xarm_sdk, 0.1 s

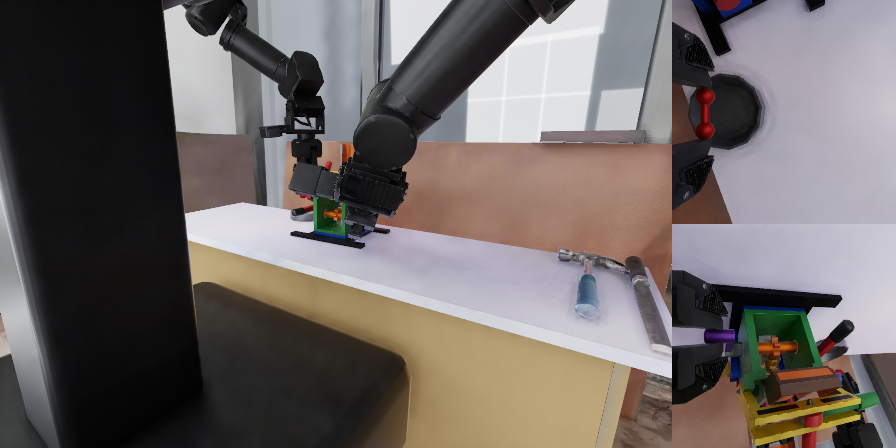R 253 -89 54, 73 52 -44, 51 1 86, 15. L 391 165 62, 0 0 -100, 36 93 0, 51. Camera -368 -459 231, 80 55 -25, 57 -82 0
right.set_servo_cartesian([253.0, -89.4, 54.1, 117.2, -15.0, 118.1])
right.set_gripper_position(156)
left.set_servo_cartesian([391.5, 164.9, 61.5, 179.8, 0.2, 158.6])
left.set_gripper_position(529)

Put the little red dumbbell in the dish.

right.set_servo_cartesian([253.2, -89.4, 54.3, 117.2, -15.0, 118.2])
right.set_gripper_position(123)
left.set_servo_cartesian([390.5, 164.8, 54.8, 179.8, 0.1, 158.5])
left.set_gripper_position(110)
